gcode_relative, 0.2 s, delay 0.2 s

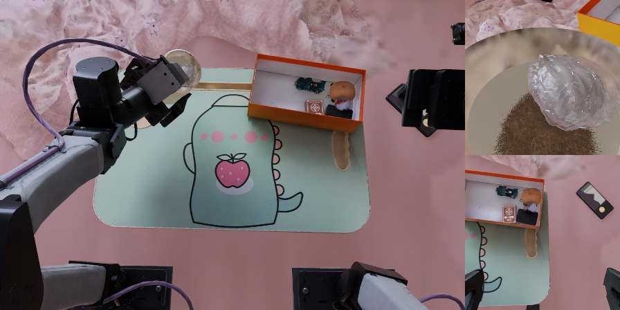R 275 -281 510, 49 -2 -87, -4 -100 1, 90. L 403 125 325, 71 -51 -49, -69 -62 -37, 79. Camera 70 -5 920, 28 1 -96, 1 -100 -1

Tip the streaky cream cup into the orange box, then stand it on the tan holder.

T2 G91 G1 X17.2 Y-44.9 Z5.2 A5.6 B-1.0 C-3.4 S36.8
